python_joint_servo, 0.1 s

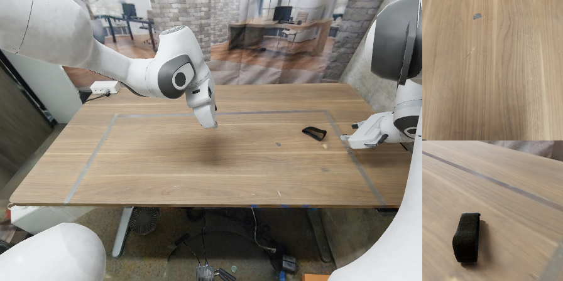R joints -4 39 -35 -115 92 114 -96, 547 -511 82, 59 49 -64, 65 -76 1, 75. L joints 44 32 -67 -126 20 145 100, 519 1 195, 1 -32 -95, -100 -1 0, 76. Camera 2 -8 621, 69 3 -73, 1 -100 -4
right.servo_j([-0.065, 0.686, -0.603, -2.009, 1.604, 1.996, -1.681])
right.gripper.move(0.075)
left.servo_j([0.773, 0.560, -1.175, -2.204, 0.354, 2.531, 1.748])
left.gripper.move(0.076)

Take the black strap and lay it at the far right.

right.servo_j([-0.043, 0.639, -0.616, -2.064, 1.573, 1.998, -1.679])
right.gripper.move(0.078)
left.gripper.move(0.078)
